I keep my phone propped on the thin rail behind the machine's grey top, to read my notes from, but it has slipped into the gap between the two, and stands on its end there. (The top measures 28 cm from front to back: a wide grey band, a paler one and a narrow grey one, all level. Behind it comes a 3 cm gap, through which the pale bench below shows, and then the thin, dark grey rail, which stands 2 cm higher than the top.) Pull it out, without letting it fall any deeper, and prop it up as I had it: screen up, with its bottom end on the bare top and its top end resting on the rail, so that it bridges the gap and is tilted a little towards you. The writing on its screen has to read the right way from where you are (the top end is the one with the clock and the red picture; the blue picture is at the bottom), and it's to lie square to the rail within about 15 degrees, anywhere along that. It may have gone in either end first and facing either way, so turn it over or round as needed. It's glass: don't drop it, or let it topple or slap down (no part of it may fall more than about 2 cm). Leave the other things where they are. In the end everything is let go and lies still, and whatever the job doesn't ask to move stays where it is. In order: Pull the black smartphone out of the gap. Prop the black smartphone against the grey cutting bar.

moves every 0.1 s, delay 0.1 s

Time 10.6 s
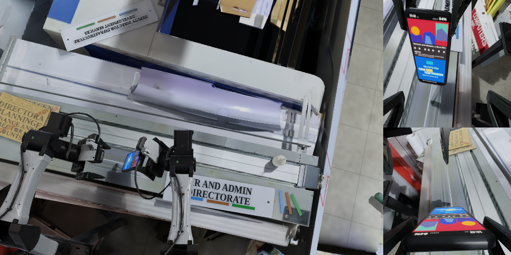C579 R452757273414550511527526593080 L428754269571567480491481402098

R489467482510492515490 L515501497501502495500
R490468482509493514490 L513500495499501496500
R491469482508494513490 L512499495499501496500
R491470482507494513490 L512499495499500496500
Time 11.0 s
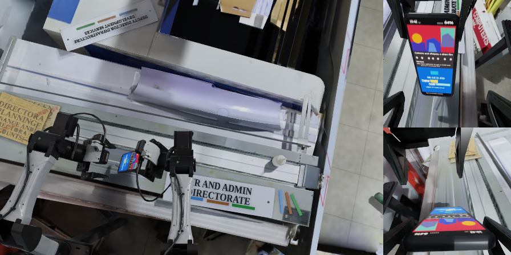C579 R451756272410543509521523595080 L432756269572567480488484402098

R491470483507494513490 L512499495499500496500
R492470484507495512490 L510496495498500496500
R493472484505496511490 L508493496499500496500
R494473484504497510490 L506492497500500496500
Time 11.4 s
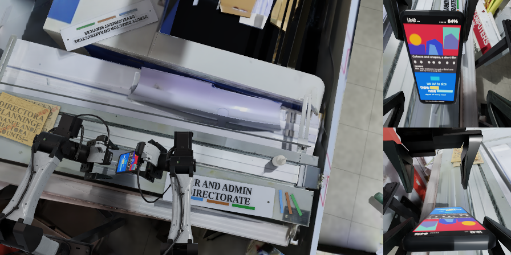C579 R450755271409540508517520596080 L433758269571567479487483402098

R494473485504497509490 L506492497500500495500
R494473486504497509490 L506492497500500495500
R495474489504498509490 L506492497500500496500
R496481492502498507490 L505492497500500496500
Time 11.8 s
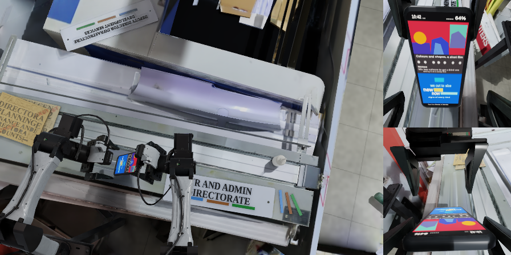C579 R449752269407537508515518597080 L434758268572566479487482402098

R497490495500499505490 L503493498
R498498499 L501494499
L500495500
L500497500
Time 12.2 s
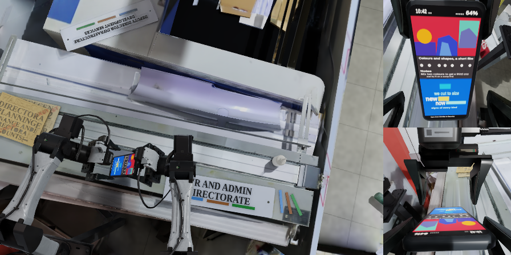C579 R448748267405532507513517598080 L435756268574563478487482403098

hold
hold
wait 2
L500503500503500502500
L501506499505500504500
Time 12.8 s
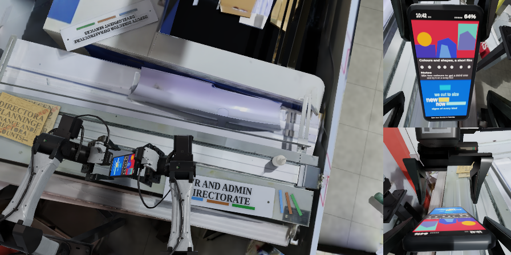C579 R448748267405531507513518598080 L435756268575563479487483402098

L502508497503500505500
L503509496501500505500
L503511497500499504500
L503511498500499503500
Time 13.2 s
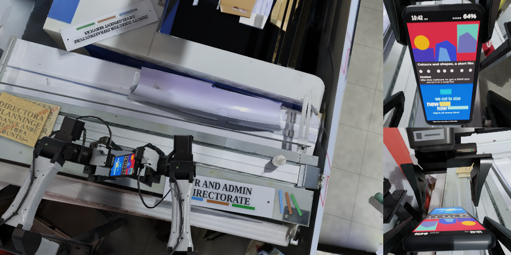C579 R448748267405531507513518597080 L437757268574565482486488402098

L503510497499499503500
L504509498499500503500
L504509498499500503500
L504510498
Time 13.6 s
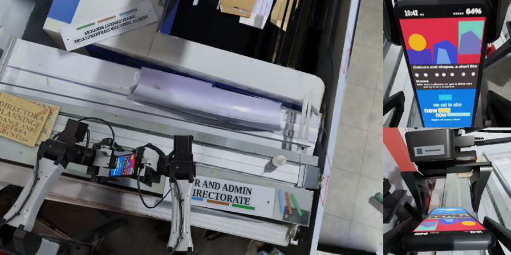C579 R448748267405531507513518597080 L439759267573565482487488402098

L503510498499499503500
L502509498499499503500
L501507498499499503462
L500505499499500502462
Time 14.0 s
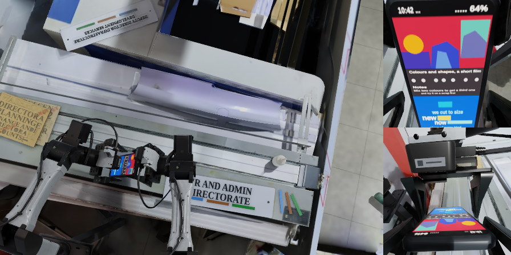C579 R448748267405532507514518597080 L440761266573566482487487402088

L499504500500500502483
L499504500500500502484
L499504500500500502484
L499504500
L499504500
L499504500
L499504500
L499504500
L499503500
L499503500
L499503500
L499503500
L499503500
L500502500
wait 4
R500499500500500500519
R500499500500500500519
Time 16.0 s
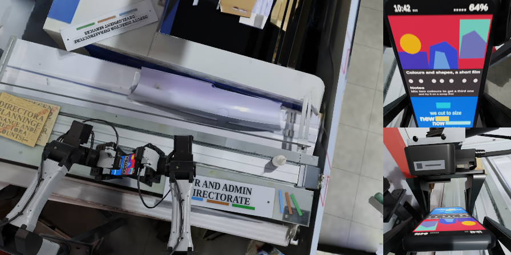C579 R449749267406532508514518597082 L440762266572567482487487402077

R500499500500500500515
R501502501 L503492501499500495490
R501503501 L504491501499500493490
R501503501 L504490501499500493490
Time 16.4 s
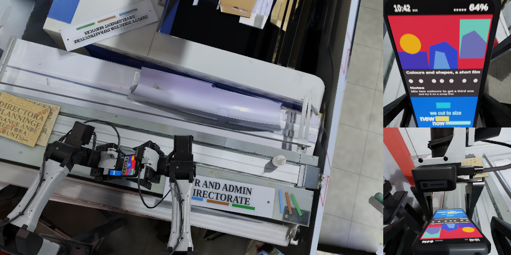C579 R448748267405530507513518597098 L439764266568571482488487402077

R515498500 L505491500499500494490
R528494499 L504493500499500495490
R537492502503502494500 L500500510499493500490
R540498504503504490500 L493508521498484507490
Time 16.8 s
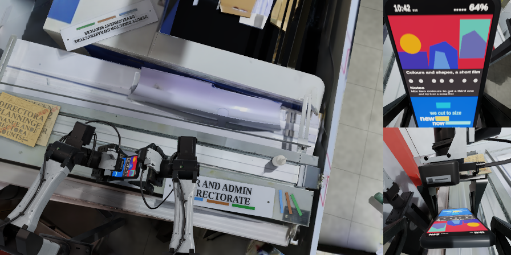C579 R453744264405531506514525596098 L442762265572566481486487402077

R535504500499507485500 L488515526495477512490
R531507497495509482500 L484520525491474514490
R530504492492512480500 L483521524490473515490
R531498489490514480500 L483521525490472515490
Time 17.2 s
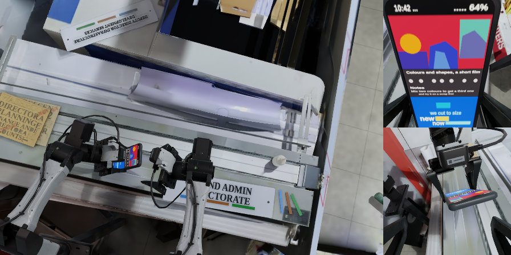C579 R463743264410543512525526593098 L441764273570571493505486401077

R522500491492511486500 L483523526491472515490
R514505496493507491500 L483525528491471515490
R507508499495504495500 L483527528491471515490
R506507500497502497500 L483525529492472516490
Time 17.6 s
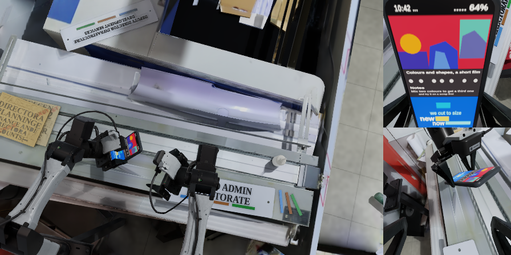C579 R469741261418555517537527589098 L438769280562578504531480407077

R504506500498501498500 L484522531493472516490
R504505501 L486517534496472515490
R503504501 L486514535497472515490
R502503501 L486514535497472515490
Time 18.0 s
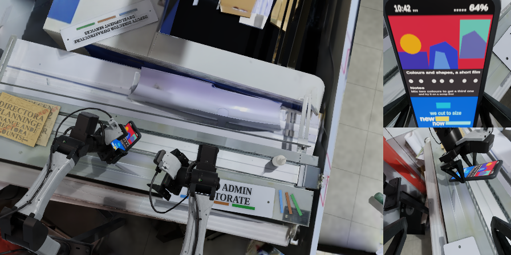C579 R470742261419556517538528588098 L434776288549586511557478421077

R501503500 L487514534497473515490
R501502500 L487516531497473516490
R500502500 L486516531497473516490
R500502500 L486515531498473517490
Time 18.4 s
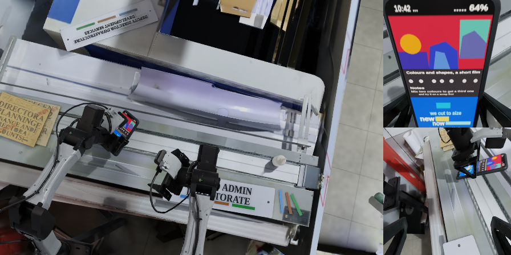C579 R470742261420557518539528588098 L431781297535592516577481439077

R500502500 L485514532498472517490
R500502500 L484513532499472517490
R500502500 L485520531499474516490
L485525527500477515490
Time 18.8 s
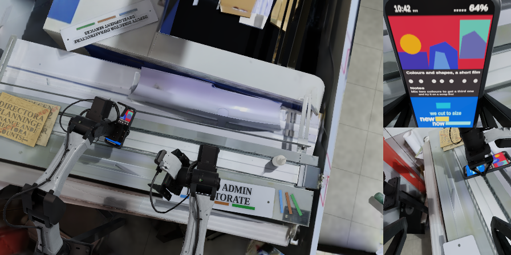C579 R470742261420557517539528588098 L429786305520597516591488461077

L487522520501483513490
L489520512502489511490
L492515509504494509490
L494514508504497507490
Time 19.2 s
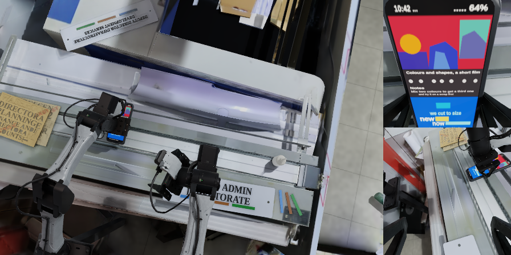C579 R470742261420557517539528588098 L427794309511598515597493476077

L493517503502498508490
L491521499500498508490
L491520499500498508490
L491519499500499508490
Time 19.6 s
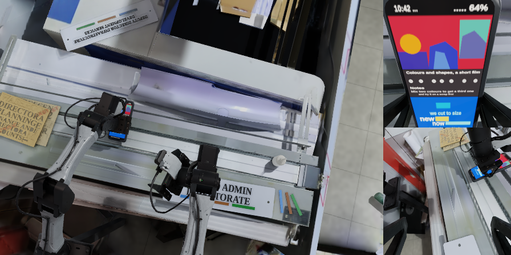C579 R470743261420557517539528588098 L428796311512598518597493477077

L492518499500499508490
L492519499500499508490
L491520499500499508490
L491518498500499508490
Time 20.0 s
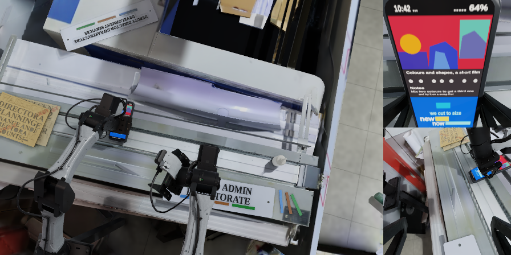C579 R470743261420557517539528588098 L428798311512598518597493477077

L491514498500499508490
L492511499501499508490
L492510500501499508490
L492510499501499508490
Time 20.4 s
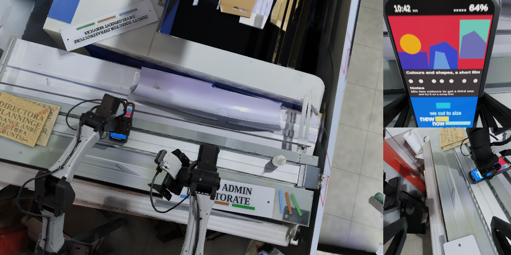C579 R470743261420557517539528588098 L428800311511598518597493477077

L492510499501499508490
L492509499500499507490
L493506500500499505490
L494504501500499504490
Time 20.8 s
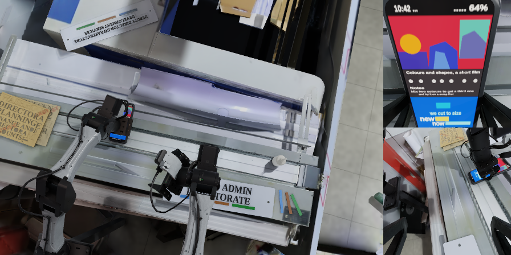C579 R470743261420557517539528588098 L427801311507598518597497477077

L495504501
L497503500
L498503500
L498503500
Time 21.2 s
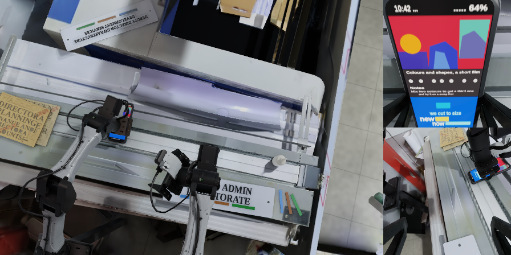C579 R470743261420557517539528588098 L426801311505598519598499478077

L499502500
L499502500
L500502500
L500502499
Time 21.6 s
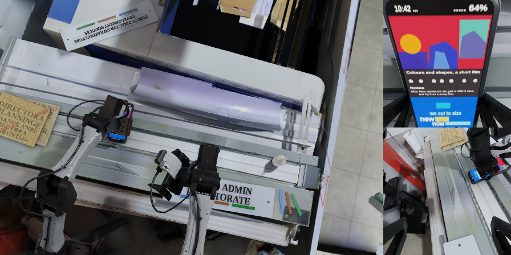C579 R470743261420557517539528588098 L426802311504598519598500478077

L501502499
L501502499
L501502499
L501502499
L501502499
L501502499
L501502499500500499521
L501502499500500499521
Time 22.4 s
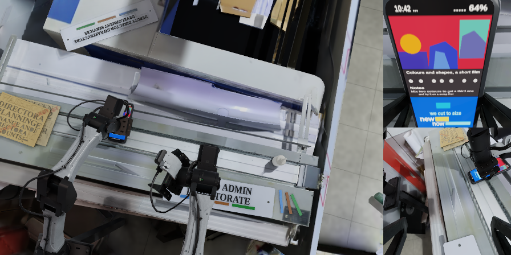C579 R470743261419557517539528588098 L426802311504598519598500478080

L501501499500500499514
L501494500
L500494500
L501494500
L500485498
L500475496
L499457493
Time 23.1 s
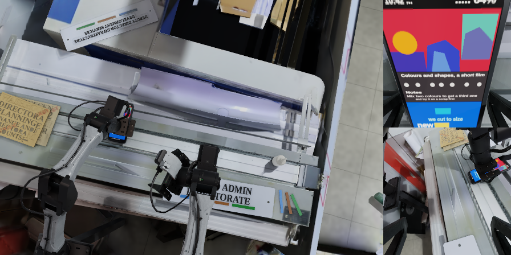C579 R470743261419557517539528588098 L426804311503598517598500478097

L499438492
L501418496506500498500
L505421508512500496500
L505413509514500494500
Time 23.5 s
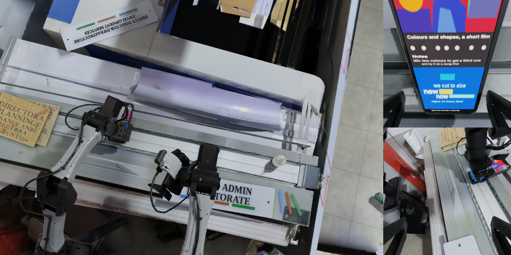C579 R470743261419557517539528588098 L424797304500600508598502478097

L503433505511500495500
L503449505509500496500
L503461506509500497500
L503466505508500497500
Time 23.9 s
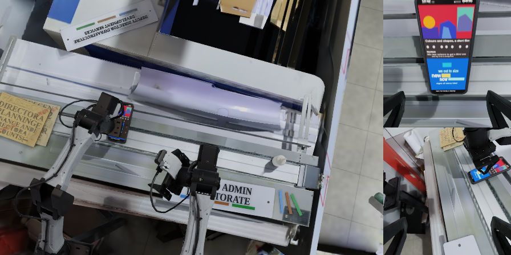C579 R470743261419557517539528588098 L424786305502599512598501478097

L503467504508500497500
L503467504507500497500
L503469504507500497500
L503475504506500497500
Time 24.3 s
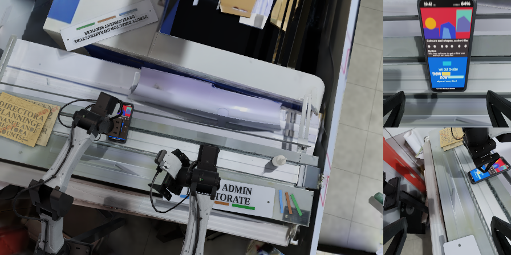C579 R470743261419557517539528588098 L424783305502599514598501478097

L502486502504500498500
L501497501
L501503500
L500505499
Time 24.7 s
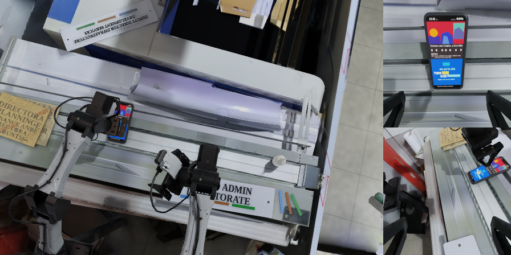C579 R470743261419557517539528588098 L424777306505598519598500478097

L500505499
L500505498
L499505497
L499505498
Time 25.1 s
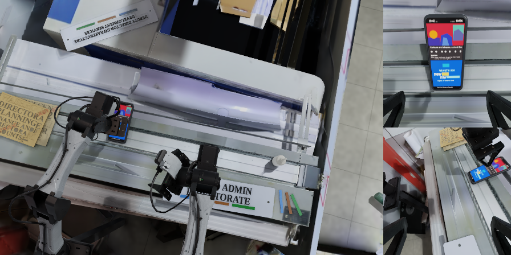C579 R470743261419557517539528588098 L425777307505598520598500478097

L499503498
hold
hold
hold
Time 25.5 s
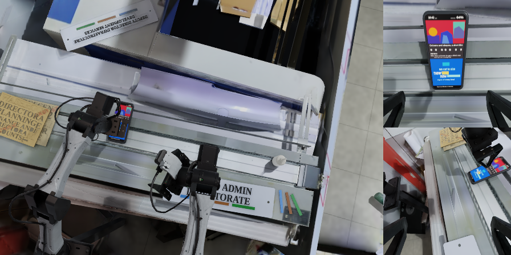C579 R470743261419557517539528588098 L425778306504598519598500478097

hold
hold
hold
hold
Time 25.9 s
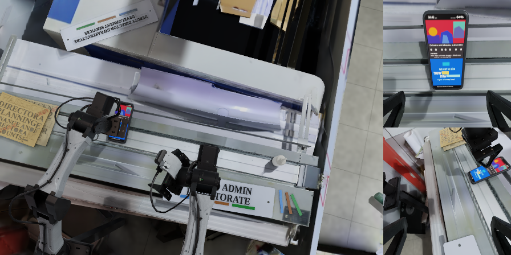C579 R470743261419557517539528588098 L424778306504598519598500478097

hold
hold
hold
hold
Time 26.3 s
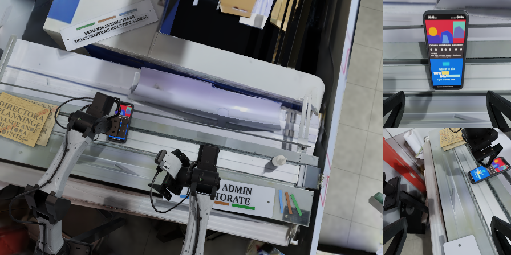C579 R470743261419557517539528588098 L424778306504598518598500478097

hold
hold
hold
hold
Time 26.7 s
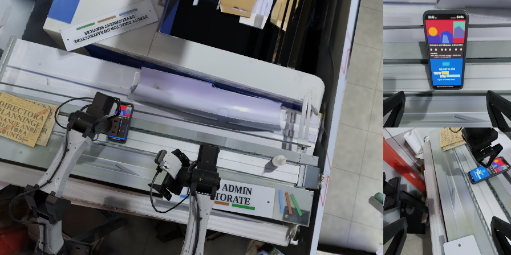C579 R470743261419557517539528588098 L424778306504598518598500478097

done
